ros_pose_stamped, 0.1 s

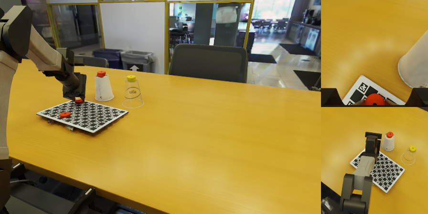R 505 266 25, 67 38 -63, 46 -88 -4, 35. Camera -82 -365 377, 83 34 -45, 38 -93 0
pose: {position: {x: 0.5048, y: 0.2658, z: 0.0251}, orientation: {x: -0.879, y: -0.208, z: -0.412, w: 0.121}}
gripper: {position: 0.0353}

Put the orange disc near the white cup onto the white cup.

pose: {position: {x: 0.5111, y: 0.2604, z: 0.0704}, orientation: {x: -0.874, y: -0.203, z: -0.425, w: 0.118}}
gripper: {position: 0.0326}
